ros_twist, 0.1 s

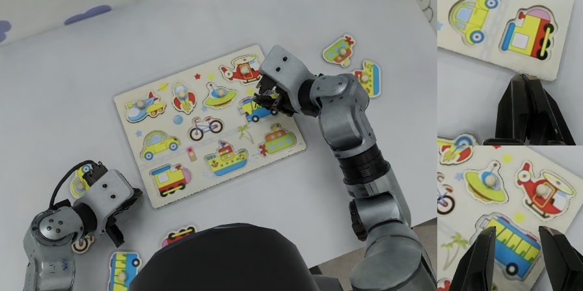R 332 -159 54, 52 43 -74, 61 -79 -3, 35. L 233 110 29, 23 -66 -72, -94 -33 1, 0. Camera 107 3 712, 23 -8 -97, -32 -95 0

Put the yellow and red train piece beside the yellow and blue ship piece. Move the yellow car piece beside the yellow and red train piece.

right_twist: {linear: {x: -0.164, y: 0.167, z: -0.009}, angular: {x: 0.00, y: -0.01, z: 1.03}}
right_gripper: {position: 0.039}
left_twist: {linear: {x: 0.026, y: 0.062, z: 0.070}, angular: {x: 0.01, y: 0.04, z: 0.17}}
left_gripper: {position: 0.013}
